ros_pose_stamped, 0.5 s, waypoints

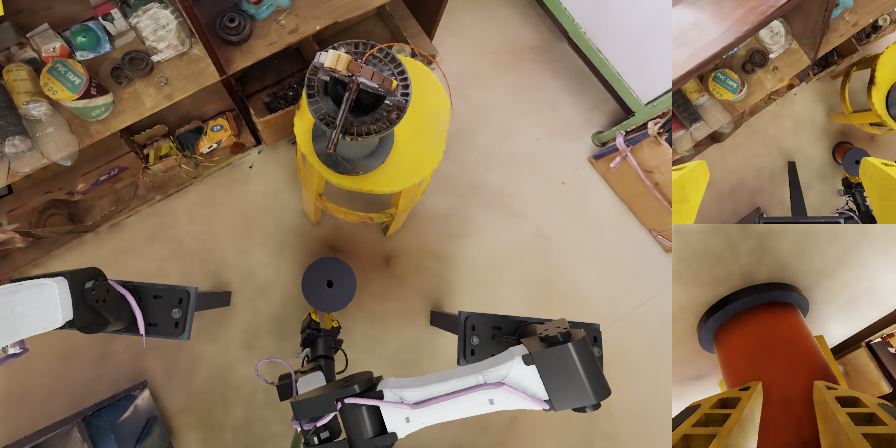R -17 23 100, 73 14 -67, 19 90 39, 32. L 273 355 785, 43 0 -90, 2 -100 1, 94. Camera 57 -12 1041, 18 2 -98, 9 -100 0
right_pose: {position: {x: -0.0167, y: 0.0231, z: 0.1000}, orientation: {x: 0.169, y: 0.899, z: 0.149, w: 0.375}}
right_gripper: {position: 0.0321}
left_pose: {position: {x: 0.2728, y: 0.3547, z: 0.7846}, orientation: {x: 0.976, y: 0.009, z: 0.219, w: 0.004}}
left_gripper: {position: 0.0944}

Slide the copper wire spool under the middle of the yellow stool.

right_pose: {position: {x: -0.0065, y: 0.0133, z: 0.0930}, orientation: {x: 0.098, y: 0.907, z: 0.045, w: 0.408}}
right_gripper: {position: 0.0330}
